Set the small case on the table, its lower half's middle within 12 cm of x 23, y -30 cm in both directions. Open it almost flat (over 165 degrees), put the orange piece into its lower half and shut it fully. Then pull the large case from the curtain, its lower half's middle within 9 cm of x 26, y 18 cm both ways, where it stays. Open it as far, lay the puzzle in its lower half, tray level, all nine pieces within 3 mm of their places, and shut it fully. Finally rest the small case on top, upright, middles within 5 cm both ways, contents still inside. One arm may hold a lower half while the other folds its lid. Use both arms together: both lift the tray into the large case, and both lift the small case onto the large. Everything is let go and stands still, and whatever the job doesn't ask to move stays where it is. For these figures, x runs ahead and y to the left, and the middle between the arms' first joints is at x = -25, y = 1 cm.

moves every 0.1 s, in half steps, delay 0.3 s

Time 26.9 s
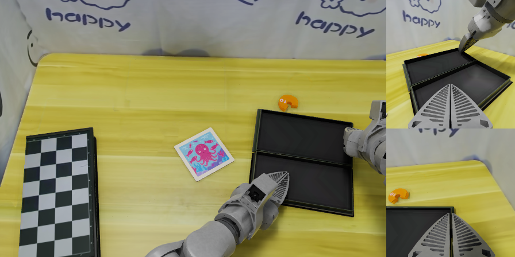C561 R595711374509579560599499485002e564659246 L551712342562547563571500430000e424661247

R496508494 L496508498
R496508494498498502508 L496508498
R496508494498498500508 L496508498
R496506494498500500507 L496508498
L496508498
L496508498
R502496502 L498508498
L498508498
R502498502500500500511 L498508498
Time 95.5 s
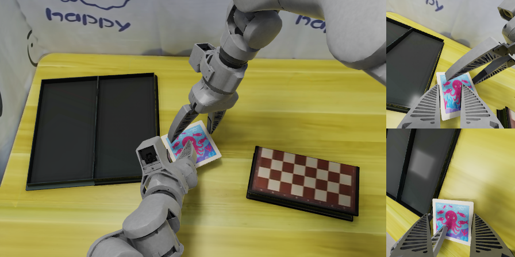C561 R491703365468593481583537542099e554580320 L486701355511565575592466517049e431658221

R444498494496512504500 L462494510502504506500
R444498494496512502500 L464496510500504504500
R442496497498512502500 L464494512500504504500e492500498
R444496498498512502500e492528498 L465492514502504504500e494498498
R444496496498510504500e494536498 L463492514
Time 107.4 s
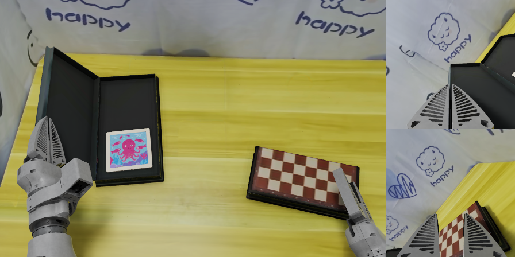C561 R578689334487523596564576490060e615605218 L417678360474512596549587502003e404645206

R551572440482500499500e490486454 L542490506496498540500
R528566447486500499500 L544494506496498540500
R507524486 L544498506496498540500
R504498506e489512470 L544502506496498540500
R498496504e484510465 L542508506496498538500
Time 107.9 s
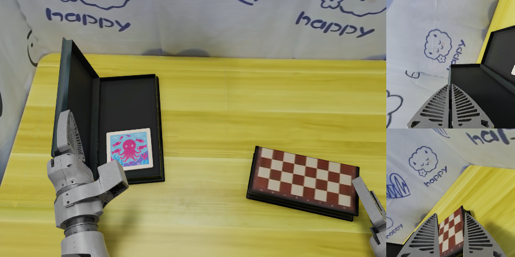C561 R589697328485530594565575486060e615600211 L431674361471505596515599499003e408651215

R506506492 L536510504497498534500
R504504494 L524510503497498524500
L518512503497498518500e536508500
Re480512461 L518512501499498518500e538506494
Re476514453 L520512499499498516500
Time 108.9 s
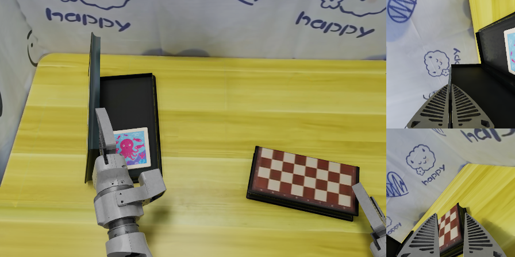C561 R589698327485530594565575486060e610604201 L446675363471495595470595496003e422658225

R504504496 L508506498498500508500e522500489
L510506498498500506500
L506506498
R498498502 L500504498
hold
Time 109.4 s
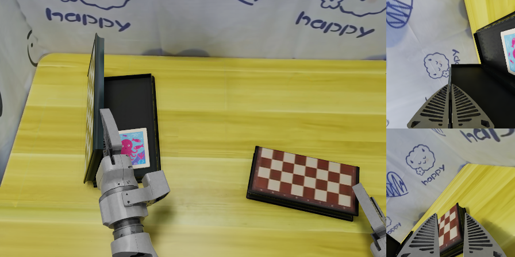C561 R589698327485531594565575486060e608605198 L449676363471494595464593495003e425658224

hold
hold
hold
hold
L500502500500500500524
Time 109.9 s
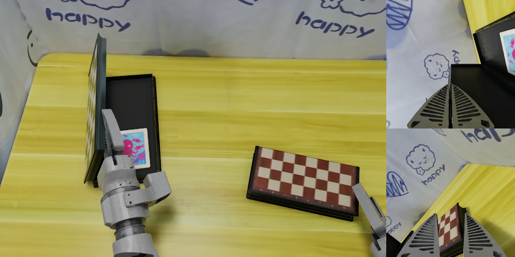C561 R589698327485531594565575486060e607605197 L449676363471494595463593495003e426658224

L500502500500500500524
L500502500500500500517
hold
hold
hold
hold
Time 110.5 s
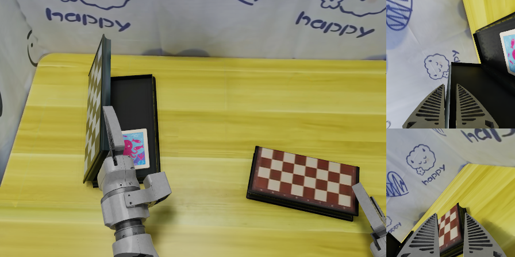C561 R589698327485530594565575486060e607605197 L449676363471493595463593495025e425658224

L502500496500500494500
L506500490498502490500
Re500500500 L506498492500502492513e492498496
L515504483495506484513
Re500500500 L511500487497504488508e482496497
L519500481495506482500
L527510481491512474512
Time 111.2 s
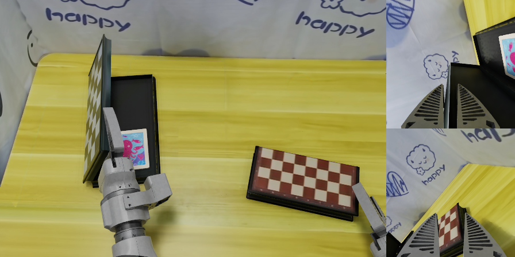C561 R589698327485530594565575486060e607605197 L450677361471496596468595494033e424658222

L543514478487518471512
L551526482483522473517
L551530484481522475512
L545532486479520475517
L540534488479520475512
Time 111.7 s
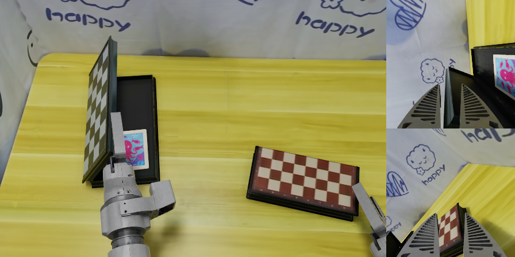C561 R589698327485530594565575486060e607605197 L456679357481508598487598489049e418655219

L532534491477518477517
L528536491475516477512
L522534493479512481514
L516534493483510485509
L512534489490508490505
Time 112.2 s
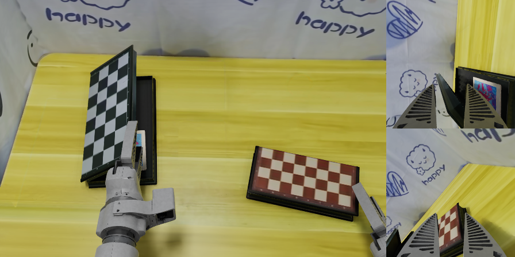C561 R589698327485530594565575486060e607605197 L465689354500530595505595470073e407651216

L507528488496506494500
L507520478498506496500
L505514468496506498500
L506506462496506498500
L508500462496506496500
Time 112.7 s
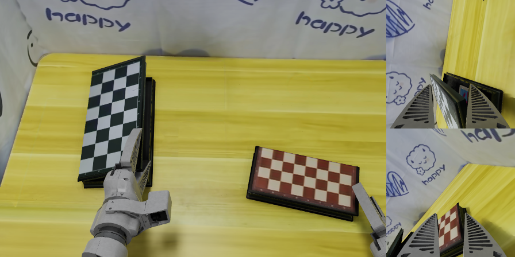C561 R589698327485530594565575486060e607605197 L467697352510540591513590459083e401648216

L508500464496506496500
L509498468496506496500
L509496474496504496500
L509496480
L507498482498502496500
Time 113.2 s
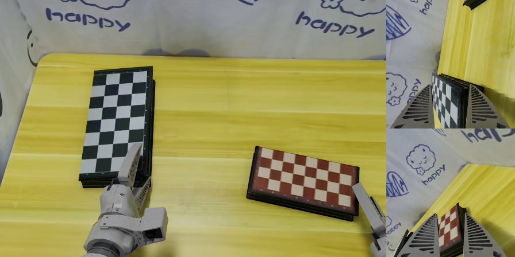C561 R589698327485530594565575486060e607605197 L467699343514543589513588455084e397644212

L507498484
L507498486498502496500
L507498488
L507496488498502498500
L507496488
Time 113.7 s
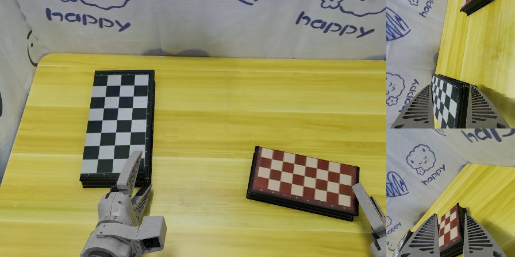C561 R589698327485530594565575486060e607605197 L468699339516545588515587453084e395641209

L506498490
L506498494
L506496498
L504496500
L504496500
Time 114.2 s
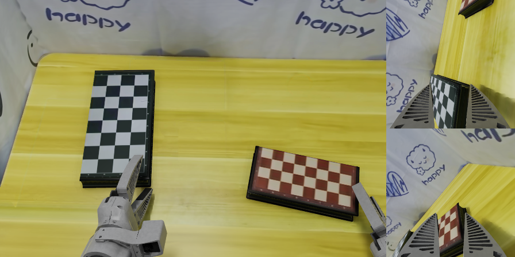C561 R589698327485530594565575486060e607605197 L469699337517546587515586452084e394640208

L506496500
L504496500
L504496500
hold
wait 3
L504496500498502494500
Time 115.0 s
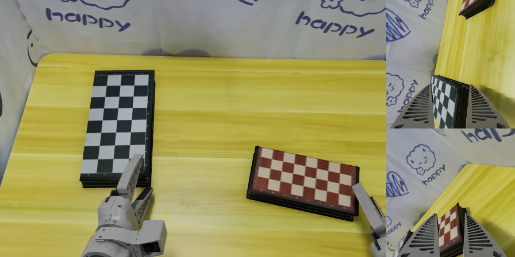C561 R589698327485530594565575486060e607605197 L469698337517546587515586452084e394640208

R500500502 L506490502495504488500
L510478506493504478495
R502500502 L518470505493506470495
Re489506486 L526466507490506464494
Re489506484 L528468509488506464494
R502502496 L535476512486502465495
L539484512484500465500
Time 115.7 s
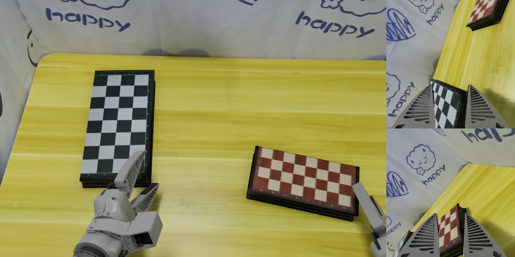C561 R589698328485530594565574487060e607605197 L472694338528546584528580447079e390637208

L541488520482496465496
L543490522481494467500
L543494524479494467495
L543496524479492467500
L539496524479492467500
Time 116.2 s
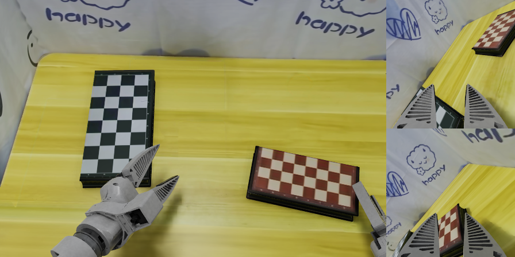C561 R589698328485530594565574487060e606606195 L482690340544547577549559436070e392638209

L541502522478492465500
L539502522479492467500
Re494504490 L539504522479494467500
Re494504490 L539502522479492467495
L539504520477492467495
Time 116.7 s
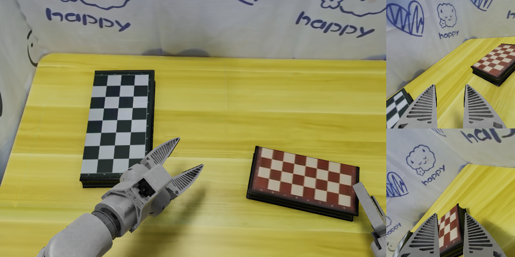C561 R590698328485530594565575486060e606606195 L495688344554546570566529430066e403647212

L538508508477488467500
L534512501477486469500
L533518487475484471500
L535520480473482471500
L535522476473480471500
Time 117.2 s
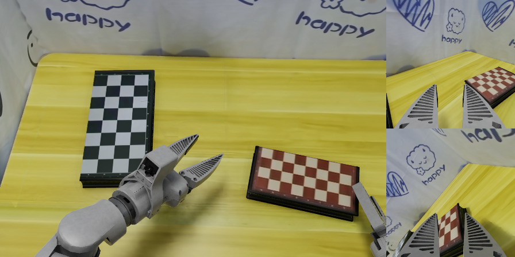C561 R589698328485530594565575486060e605606194 L505687347562541566574497433061e416653213

L535522474473480471500
L537524474473482471500
Re498502498 L523518483483490483500e517494487
Re498502498 L508512492492496494500e480502503
L515516485487492489500
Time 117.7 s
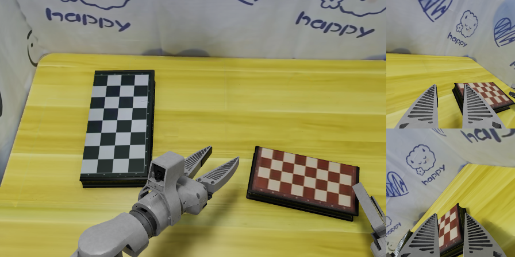C561 R589698327485531594565575486060e605607194 L513690344562539568578466448061e430652207

Re500500500 L515512487489494488500e502498496
Re500500500 L510510492494496494500e486502503
L512510491490494490500
Re500500500 L514508491492494490500e502498498
L517512487487492487500
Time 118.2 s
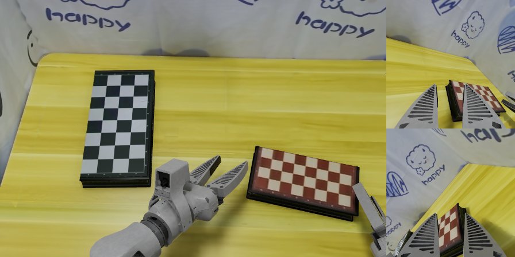C561 R589698327485530594565575486060e605607194 L517692341562539568577453457061e432651204

Re500500500 L512512489492496490500e500498498
L512510491492494490500
Re500500500 L508508494494496496500e490502502
L514508491492494492500
Re500500500 L508506496496498494500e490502502
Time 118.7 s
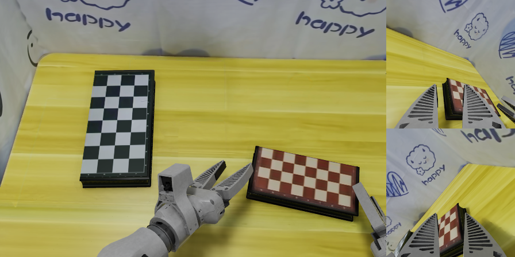C561 R589698327485530594565575486060e605607194 L519693340562539569575445464061e432651204

L510506494494496492500
Re500500500 L506506496494498496500e490502504
L508506494494496494500
L508508494494496492500
Re500500500 L508508494496496494500e494500500
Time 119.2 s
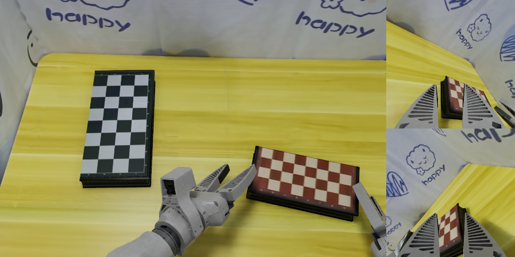C561 R589698327485530594565575486060e605607194 L522694339561539569573439469061e432651204

L508508494494496494500
L506508494496498496500
Re500500500 L504504498e490502506
L506506496496498496500
L508508494494496494500
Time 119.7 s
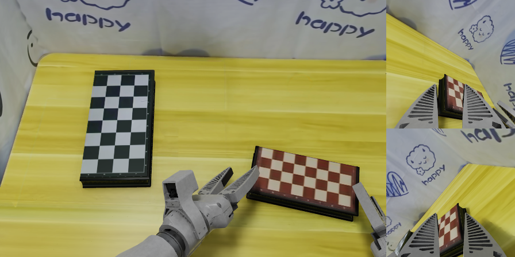C561 R589698327485530594565575486060e605607194 L523695338561539569571435474061e431651204

Re500500500 L508506496494498494500e498502502
L506506496496498496500
L504506498
L502504498
L500506498
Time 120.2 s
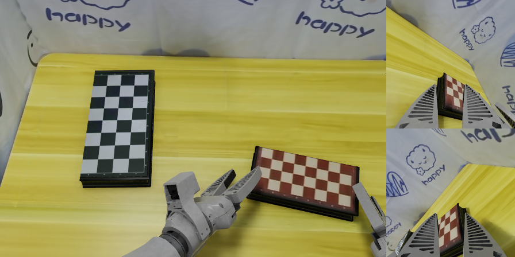C561 R589698327485530594565575486060e605607194 L524695337561538569569432477061e431651204

L500506498
L500506498
hold
hold
hold
hold
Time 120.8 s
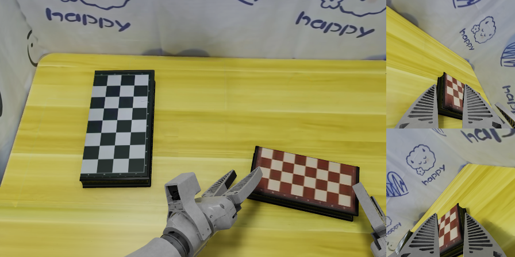C561 R589698327485530594565575486060e605607194 L525695337561539569569432477061e430651204

R500504502 L502504502
R500508502 L506510506
R498508500e498506500 L506506506500500500495e493506512
R500516502 L513512513500500500495
R500514502e496512500 L509512512e491510522
R500514508 L515518515
R498522508500500500495 L521526521
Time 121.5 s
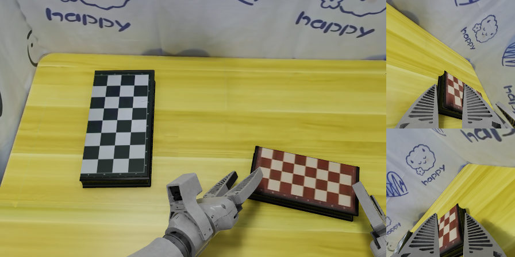C561 R590699328485530594565574486060e605608194 L526698337560539569569431478057e430652206

R498516506500500500495e494518504 L515518515e499512526
R498514510500500500495 L517516519
R494520510500500502495 L521518519502500500495
R496512510500500502495e494516504 L515510513502500500495e499510522
R495506514 L515506513
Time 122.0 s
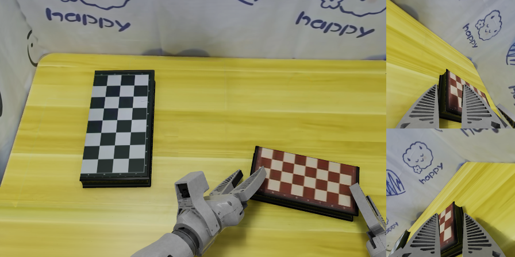C561 R590704329485531594566574486055e603612195 L529703341560539569569431479056e430654211

R491510512500500500495 L515510511500500500494
R492506508500500500495e496512504 L512506505500500500495e497506518
R494504508 L512500505
R492508504500500500494 L508502506502502500494
R490510504500500500495 L510502504500502500495
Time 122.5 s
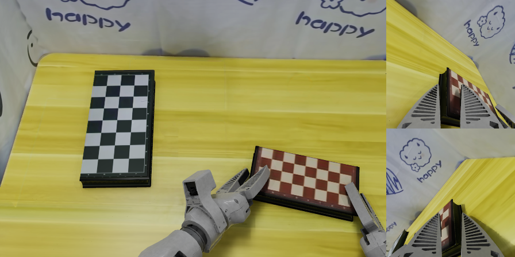C561 R588707332485531594565575486046e602616196 L533706343560539569569431479046e431656216

R494506502500500500495e496508502 L506498502500500500494e496502510
R494502500 L506498500
R494504498 L508500498
R492502498500500502494 L508498498502502498494
R492502496500500502495 L508498498500502498495
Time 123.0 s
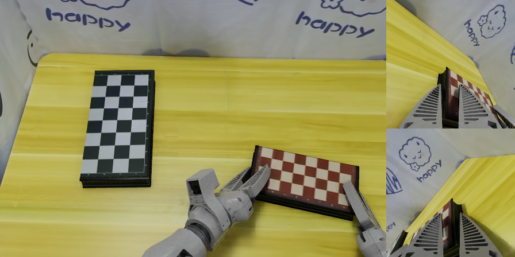C561 R588708333485531594565574486038e601618196 L534707344560539570570431479038e430657219

R492500496500500502494 L510496496500502500494
R490498498500498500494 L510496496500502500494
R490498498500498500494 L510496496500504498495
R490498498500498502495 L510496496500504498495
R488500497500498502495 L510496494500504498507
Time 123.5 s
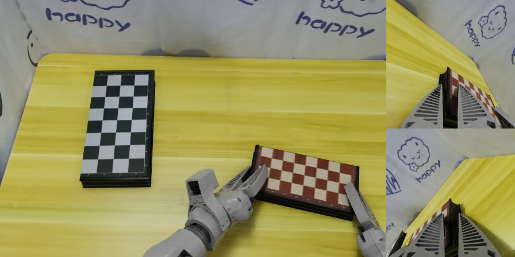C561 R588709333486531594565574485031e601619196 L533708344559539570570432479033e430657219

R488500497500498502507 L510498494
R488500497 L510498494
R488494497 L510490494
R488488497 L510484494
R488476497 L512474493
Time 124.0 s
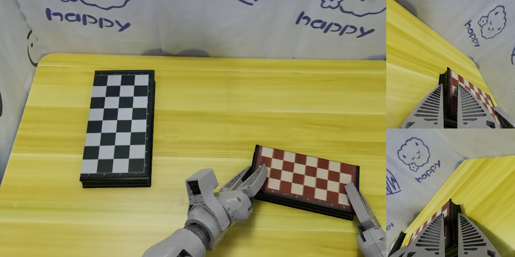C561 R588708334487531594566574485030e601618196 L533707345559539570570432479031e430657219

R488470497 L512468493
R490476494 L512472491
R490484492 L514478489
R490492492 L514486489
R490498494 L514492491
